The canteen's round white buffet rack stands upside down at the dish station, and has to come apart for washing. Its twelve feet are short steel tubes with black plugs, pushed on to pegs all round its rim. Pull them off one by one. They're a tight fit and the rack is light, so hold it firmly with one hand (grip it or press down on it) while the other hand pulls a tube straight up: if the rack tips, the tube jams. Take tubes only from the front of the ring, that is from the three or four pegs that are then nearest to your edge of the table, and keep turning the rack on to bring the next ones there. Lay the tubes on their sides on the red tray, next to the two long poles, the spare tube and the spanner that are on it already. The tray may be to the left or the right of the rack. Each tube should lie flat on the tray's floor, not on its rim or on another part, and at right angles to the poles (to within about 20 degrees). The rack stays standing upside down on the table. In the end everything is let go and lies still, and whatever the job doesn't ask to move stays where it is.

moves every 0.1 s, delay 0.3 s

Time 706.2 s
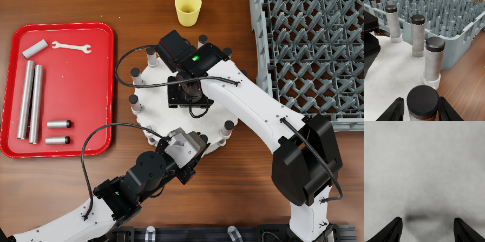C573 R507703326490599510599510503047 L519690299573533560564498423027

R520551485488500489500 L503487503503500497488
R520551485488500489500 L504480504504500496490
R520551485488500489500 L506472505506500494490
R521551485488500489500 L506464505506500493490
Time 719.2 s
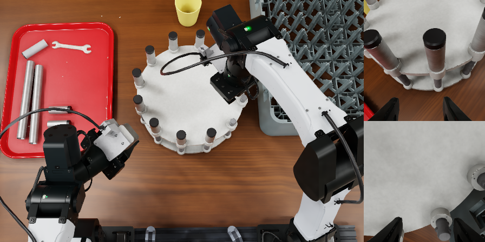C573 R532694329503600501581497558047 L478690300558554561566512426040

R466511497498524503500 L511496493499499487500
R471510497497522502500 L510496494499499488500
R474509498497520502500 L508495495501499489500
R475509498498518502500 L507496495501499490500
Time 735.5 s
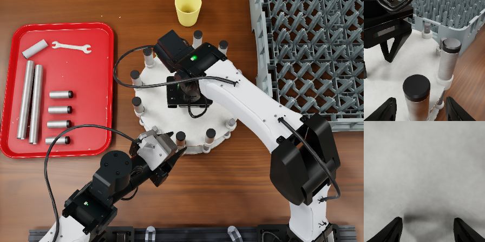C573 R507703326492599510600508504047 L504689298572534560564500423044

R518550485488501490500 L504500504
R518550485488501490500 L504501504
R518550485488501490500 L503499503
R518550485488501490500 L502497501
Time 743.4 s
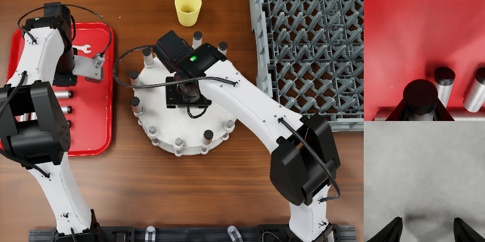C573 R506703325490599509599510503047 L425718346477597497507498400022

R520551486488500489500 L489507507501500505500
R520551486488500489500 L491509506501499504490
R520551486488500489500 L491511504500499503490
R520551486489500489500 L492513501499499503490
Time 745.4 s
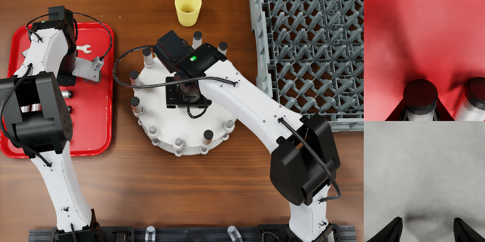C573 R506703325490599509599510503047 L420726350470595495504496400022

R520551486488500489500
R520551485488499489500 L501500500500500500514
R520551485489499489500 L501499500500500500514
R520551486489500489500 L500483505504500500509
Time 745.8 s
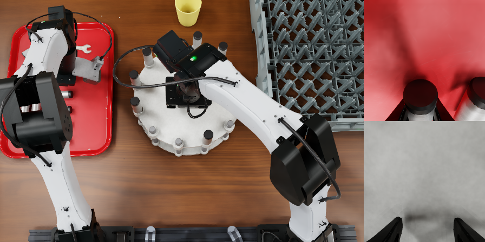C573 R506703325490599509599510503047 L420726350470595496504497400022

R520551485488500489500 L499467509508500501500
R521551486488500489500 L507455504509499499500
R520551486488500489500 L514445500510498496500
R520551486489500489500 L523442493511497491500
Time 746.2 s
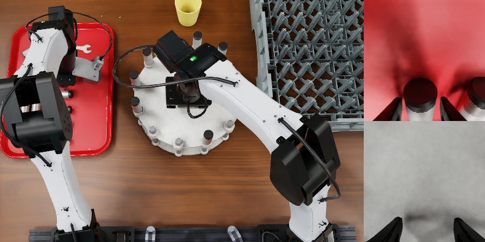C573 R506703325490599509599510503047 L420726350470595496504497400035

R520551486489500489500 L529448487511495486500
R520551486488500489500 L537460479509495482500
R520551486488500489500 L540467475508495479500
R520551486488500489500 L543470473508495478500
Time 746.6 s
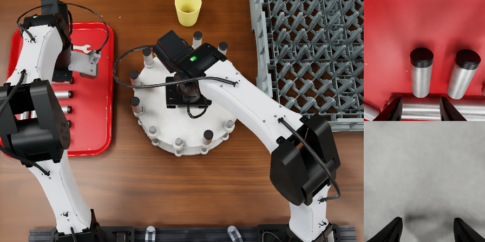C573 R506703325490599509599510503047 L422714349472596502506504400035

R520551486489500489500 L543471472509495478500
R520551486488500489500 L544471472509495478500
R520551486488500489500 L544472471508495478500
R520551486488500489500 L544474473509495477500
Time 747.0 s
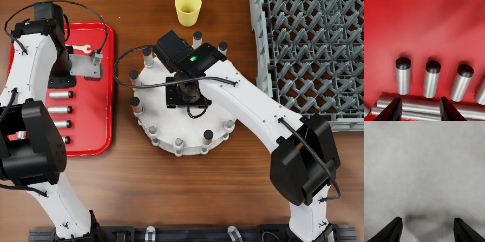C573 R506703325490599509599510503047 L432706340490599507514508401035

R520551486488500489500 L544475473509494477500
R520551486488499489500 L545475473509494477505
R520551485489499489500 L545475473509495477505
R520551485489499489500 L545476473509495477500
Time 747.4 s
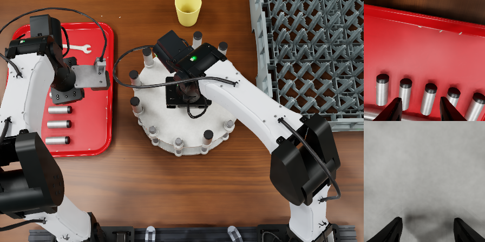C573 R506703325490599509599510503047 L441701331505599511521510403035

R520551485488500489500 L545477472509495477500
R521551486488500489500 L545477472508495476500
R520551486488500489500 L545477471507495476500
R520551486488499489500 L545478472507495476500
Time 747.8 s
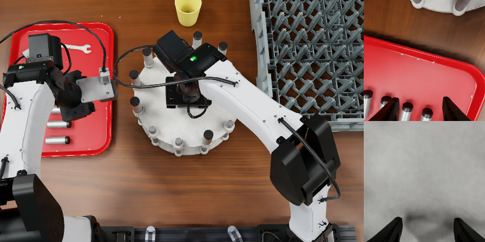C573 R506703325490599509599510503047 L453696321524595521530514406039

R520551486488499489500 L546478471507495476500
R520551486489500489500 L546478471506495476500
R520551485489499489500 L546479471505496476500
R520551485488499489500 L547480473505496476500
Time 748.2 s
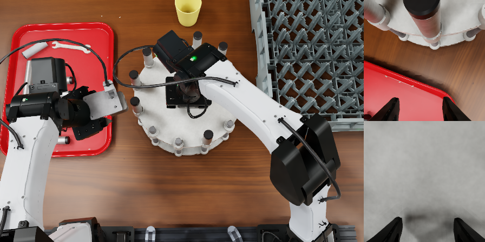C573 R506703325490599509599510503047 L464692312539587530538515409039

R520551486488500489500 L547481473504495476500
R520551486488500489500 L547482474502495475500
R520551486488500489500 L546484475500494475500
R520551486488500489500 L546487476499494476500
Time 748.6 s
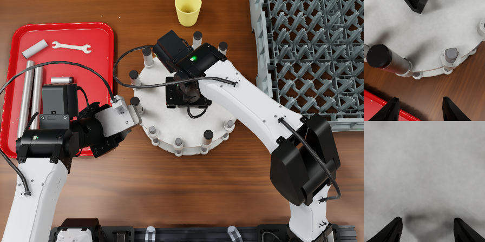C573 R506703325490599509599510503047 L475687306551576539543517411039

R520551485488499489500 L545489477498494477500
R520551485488499489500 L541493481497492478505
R520551486489499489500 L538497485496491480505
R520551486488500489500 L536502489496490481500
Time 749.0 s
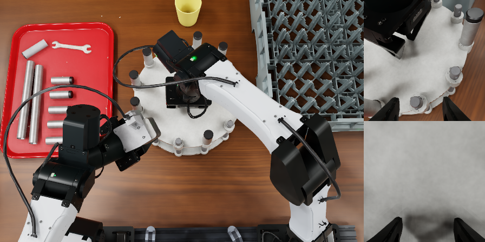C573 R506703325490599509599510503047 L493681300568556547548514414039

R520551485488500489500 L534505494496489482500
R520551486488500489500 L531511500496489485500
R520551486488499489500 L526515504495490489500
R520551486488499489500 L514518505494491495500
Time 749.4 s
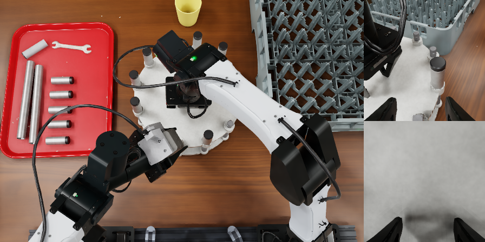C573 R506703325490599509599510503047 L507679296576540550552508415044

R520551485488499489500 L508518506495493498500
R520551485489499489500 L507511508499495498500
R520551485489499489500 L508513507
R520551485488500489500 L506513504
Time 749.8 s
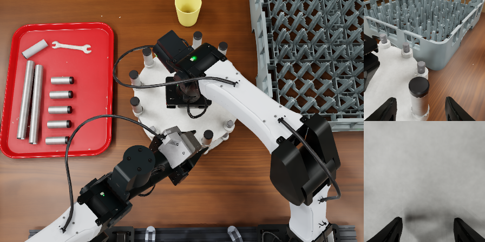C573 R506703325490599509599510503047 L516683297577533554557500418044

R521551486488500488500 L505509502
R520551486488500489500 L504505499
R520551486488500489500 L504505499
R520551486488500489500 L505504499
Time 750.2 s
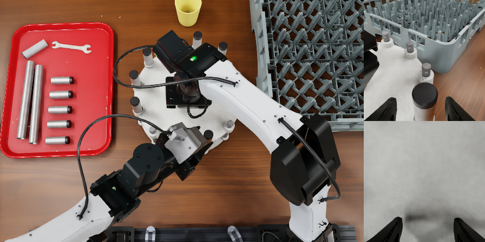C573 R506703325490599509599510503047 L519687300575533557560499420044

R520551486488500489500 L505506500
R520551486488500489500 L505506500
R520550486489500489500 L503503499
R520551486488499489500 L502501497
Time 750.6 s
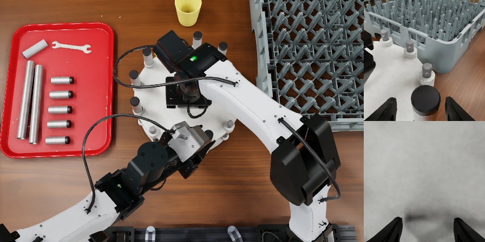C573 R506703325490599509599510503047 L521689301575533557561499420044

R520551486488500489500 L501498496
R520551485488500489500 L501498496
R520551485488499489500 L501498497
R520551486488500489500 L501498497
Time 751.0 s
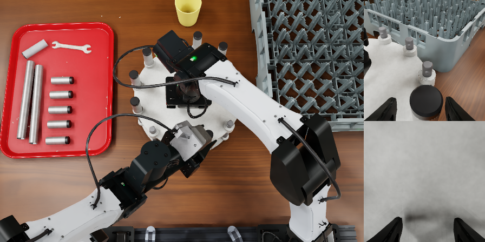C573 R506703325490599509599510503047 L522690302575534557561499420044

R520551486488500489500 L501498497
R520551485488499489500 L500499498
R520551485489499489500 L500498499
R520551485488499489500 L500497499
R520551486488500488500 L500497500
R520551486488500489500 L500497500
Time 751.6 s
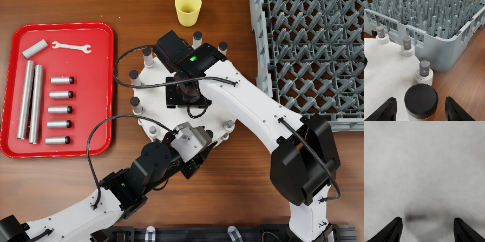C573 R506703325490599509599510503047 L522691301575534556560499420044

R520551486488500489500
R521551485488500488500
R520551486488500489500
R520551486488500489500 L500499500500500500475
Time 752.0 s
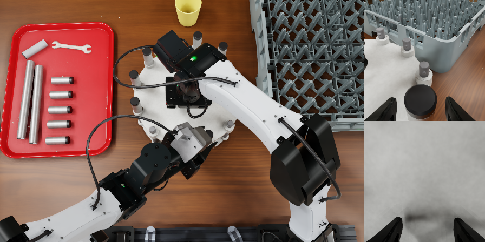C573 R506703325490599509599510503047 L522690301576533556560499420044

R520551486488500489500 L500499500500500500475
R520551486488500489500 L500499500500500500479
R520551486488500489500 L500499500500500500488
R520551486488500489500 L501493501501500499488
R520550486488499489500 L503487503502500497488
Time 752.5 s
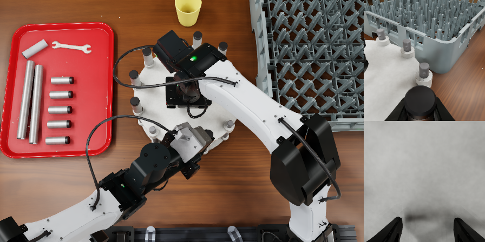C573 R506703325490599509599510503047 L522690301576533557560499420022

R520551486488499489500 L504479504504501495490
R520551485488499489500 L506471506506501494490
R520551485488499489500 L506463506506501493490
R520551486489499489500 L506456506506500493490
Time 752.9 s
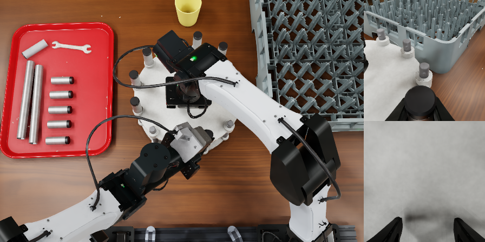C573 R506703325490599509599510503047 L522690301576533557560499420022

R520551486489500488500 L506451505507500493490
R521551486489500488500 L506446506507500492490
R522551487489500488500 L507447507508501490490
R523551488489500487500 L509447508510501489490
R523551488489500487500 L510447508510501488490
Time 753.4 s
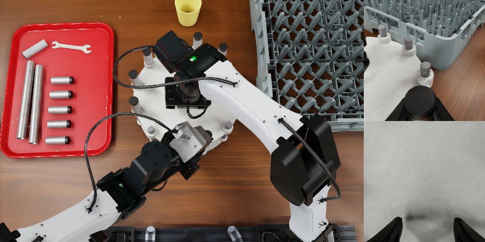C573 R505703325489599509599511504047 L521690300574537556561498421022

R523551488489500487500 L510447508510501488490
R524552488489500487500 L510447508510501488490
R524552488489500487500 L510447508510501488490
R524551488489500487500 L510450508510501489490
R523551487489500488500 L508470506506501494490
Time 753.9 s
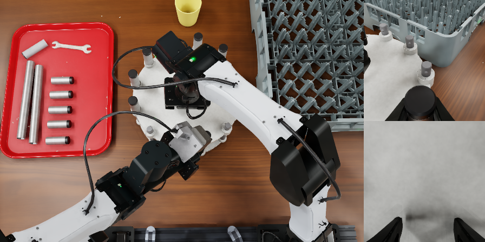C573 R505703325489599509599511504047 L520689300573538556561498421022

R523551488489500488500 L501522498495501505490
R523551487489500488500 L499541497492501509490
R523551487489500488500 L498535497493501508490
R523551487489500488500 L497525497495500506490
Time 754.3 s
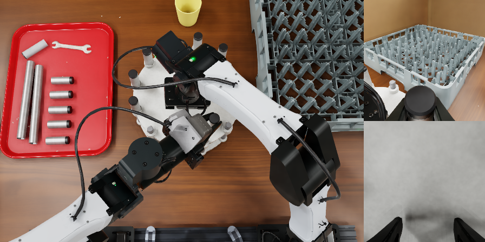C573 R505703325489599509599511504047 L524666303579515560561500421022

R523551487489500488500 L498512498498500503490
R523551487489500488500 L499505499
R523551487489500488500 L499502500
R523551487489500488500
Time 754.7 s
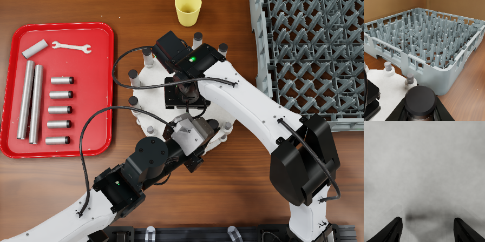C573 R505703325489599509599511504047 L523675302578525558560499420022

R523551487489500488500
R523551487489500488500
R519542489489500488500 L485502501499500502490
R516534491489500488500 L470503502499501505490
R512527493489500488500 L460499501498504508490
R509518496491500489500 L462492499499507510490
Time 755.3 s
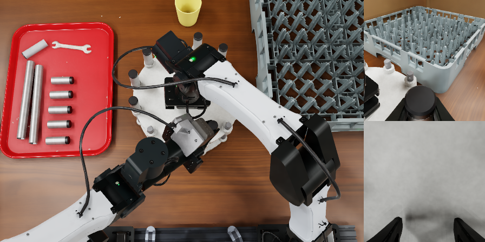C573 R505703325489599509599511504047 L522677302577528558560499420022

R506510499493500491500 L466487497500510510490
R503501501495500493500 L469477500503512509490
R502491499497506495500 L469473501505513509490
R500481498500512497500 L469476501505514510490
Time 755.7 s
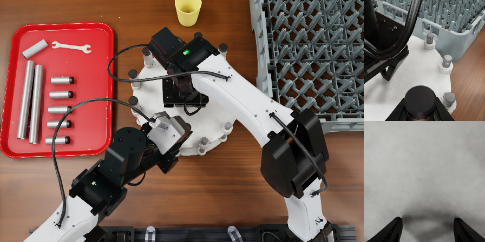C573 R505703325495600502600505503047 L505685303570547554562498422022

R498475491503519499506 L469478503506515511490
R496476485503524499506 L469480506506515512490
R498478476503528499509 L469484512506515512490
R497475472504530500507 L469486517506515513490
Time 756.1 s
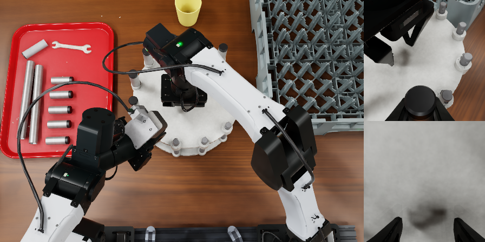C573 R505700323499600497600500495050 L491685302565561545558499418022

R499475467505531501506 L469488522506515514490
R500480465504532500500 L468490525506514514490
R502488466503532500500 L469494529506513515490
R501493470503533500500 L468500531505512516490
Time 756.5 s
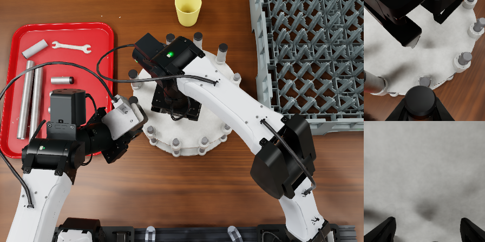C573 R502697314501600495596498473060 L480685304559572535551500414022

R503497475503533500500 L468505533503511518490
R502499479503533500500 L468509533501510519490
R504503486503530500500 L468511534501509519490
R505507491503527500500 L467512534500508519490
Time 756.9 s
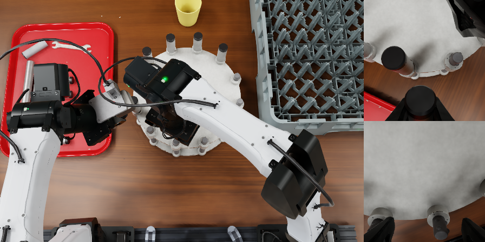C573 R500695302501600496583497444061 L469687313551582526540504408022

R507510496503519500500 L467512534499507519490
R508510498503511500500 L467513534498507519490
R507507499503506500500 L466513534498506519490
R507503500503503500500 L465514533498506519490
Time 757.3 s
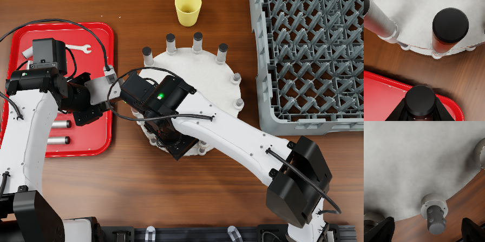C573 R499700298501600496565497424061 L460694323537591519530507405022

R507500500503501500494 L464514533497506520490
R507501500503501500494 L464514533497506520490
R508501500 L464514533497506520490
R509500498 L465514532496506520490
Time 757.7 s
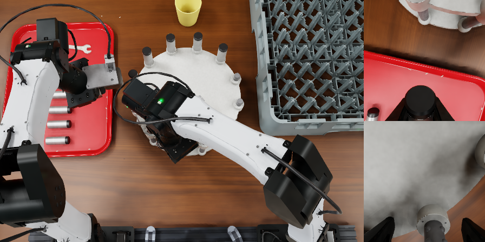C573 R499703298500600497562497421060 L452699331523596512524507403022

R508500498 L465515532496506520490
R508500498 L465515533496506520490
R508500499 L466515532495506520490
R509500499 L466515532495506520490
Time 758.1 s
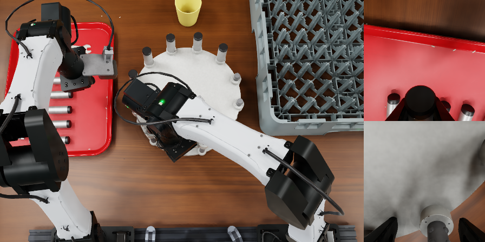C573 R499703298499600498561499421056 L443706341506600506517505402022

R508500499 L466515532496506520490
R506500500 L466515531496506520490
R504500501 L475509521497505515490
R503500501 L477508519498504512490
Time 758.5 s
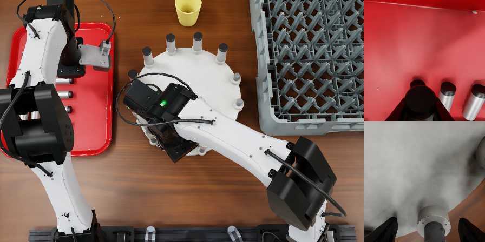C573 R500703298499600498561499421056 L432713352486599499510500401022

R503500501 L479506519498503509490
R502500501 L480508521499503508490
L484508514499502506490
L488509507499501504490
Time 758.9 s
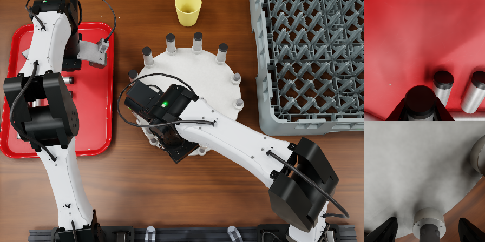C573 R500703297500600499561499421056 L427717358475597496506498400022

L490508504500500503490
L492509504
L493511503
L494513501
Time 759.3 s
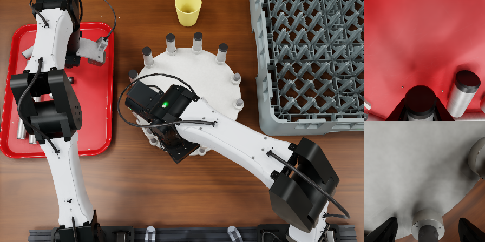C573 R501703298500600499561499421056 L424721361472596495504496400022

L494516498
L494517498
L494516498
L494513498
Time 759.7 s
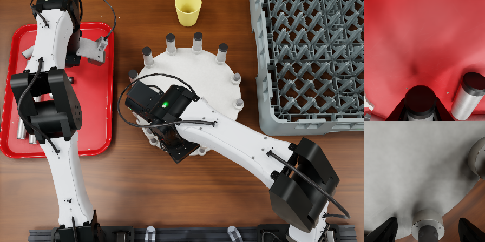C573 R501703298500600499561499421056 L424722362471596497504498400022

L494510498
L494508498
L494507499
L495506498
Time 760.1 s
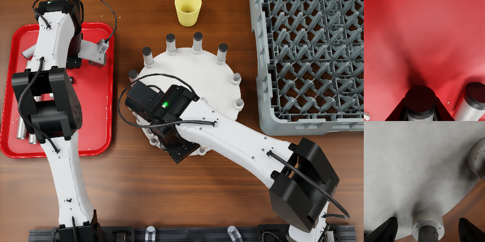C573 R501703298500600499561499421056 L424724362471596496504497400022

L497504499
hold
hold
hold
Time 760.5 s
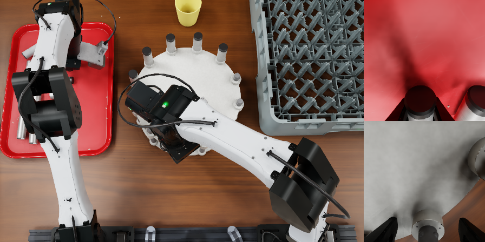C573 R501703298500600499561499421056 L422726361470595495504496400022

hold
R500500500500500500468 L500500500500500500514
R500500500500500500468 L500499500500500500514
R499500500499499500474 L500485503504500500511
R498499499499499501487 L499470507507500501500
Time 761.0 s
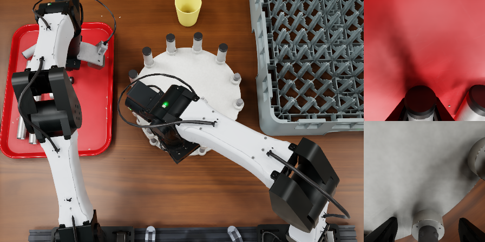C573 R501703298500600500561500421048 L422726362470595495504496400023

R498499500499499501488 L499467507508500501500
R502496499499495501488 L505454502509499499500
R507494498499490501490 L511444495510498498500
R515492498499482501490 L517439490512496494500
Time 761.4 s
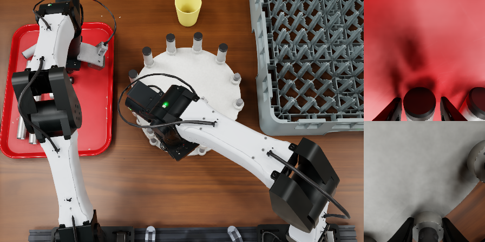C573 R501703298501600500561500421026 L422727361470595495504496400035

R522490497499475501490 L522440487513494491500
R525490497499470501490 L525447484513492488500
R525491498499467502490 L528454483512492486500
R524493501499465503490 L529459482512492485500
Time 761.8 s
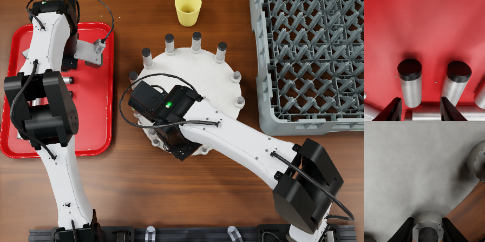C573 R505703298502600500568499426026 L424715357471596500506502400035

R522493503500465503490 L529461483513491484500
R521494504499464503490 L530462482514491484500
R519495505499463503490 L531463482514491484500
R518495507499462503490 L531465480513491484500
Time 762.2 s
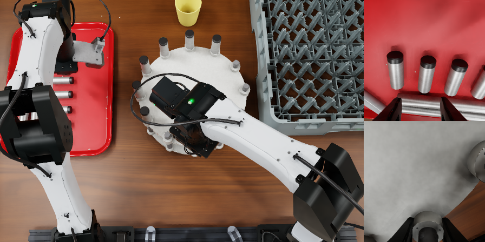C573 R516702299503600499583497445026 L429707350481598505514507401035

R517495508499462503490 L531468480513491484500
R517495509499461503490 L531470480512492484500
R516495510499461503490 L531472479512492484500
R515496512499461503490 L531473479512492484500
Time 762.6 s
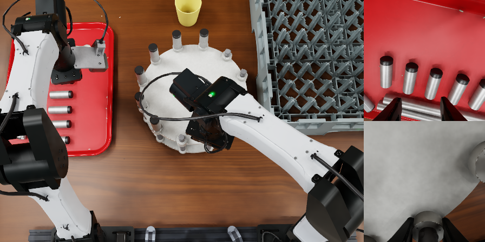C573 R524702302504600500595496469026 L436700342492599513524514404035

R514496514499461503490 L531474478512492483500
R513496515498461503490 L532475478512492483500
R511496516498461503490 L532477477511492483500
R507496520499461504490 L532478477511492483500
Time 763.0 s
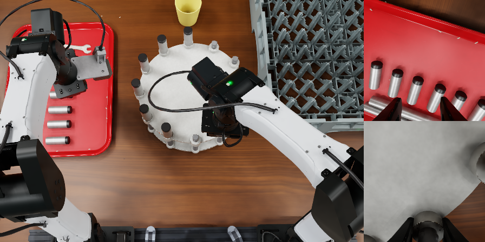C573 R530702307504600500600496494026 L441697335501598520532519407035

R504496523499461504490 L533480477511493483500
R502496526499461504490 L533481478511493483505
R501496527499462504490 L532482477510493482505
R500495527499462504490 L532483477510493482500
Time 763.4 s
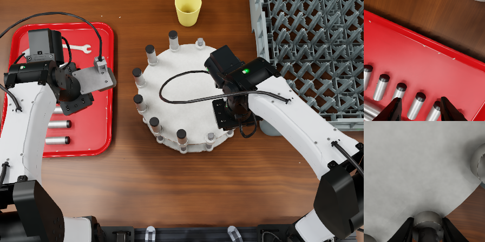C573 R538702313504600500596497527026 L448694327512594531543523413035

R498495528499463503490 L532484477510493482500
R496495524499466503490 L532484477509493482500
R494496520499470504490 L530485477509493482500
R493497512499478504490 L530486478509493483500
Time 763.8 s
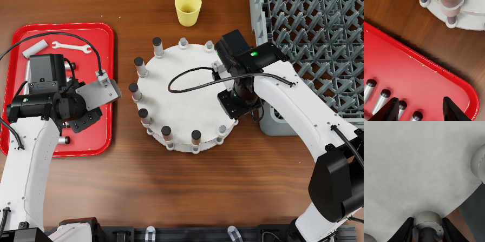C573 R540702321504600500586497550026 L454692320519590539552525418040

R493498508499485504490 L529487478509493483500
R492497504499489504522 L529488479508493482500
R492497504499492504522 L527489479507493482500
R492494504499494504515 L527490479507494482500
